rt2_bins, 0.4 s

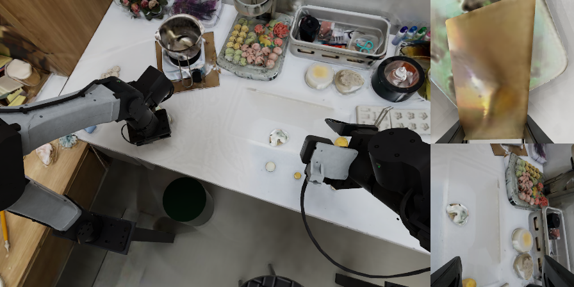R 263 -102 209, 60 54 -59, 74 -10 67, 62. L 268 296 22, 4 2 -100, 46 -89 -1, 42. Camera 47 -5 742, 30 19 -94, 22 -97 -12

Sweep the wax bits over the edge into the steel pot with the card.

0 128 128 128 128 128 128 95 105 123 155 123 127 118 158
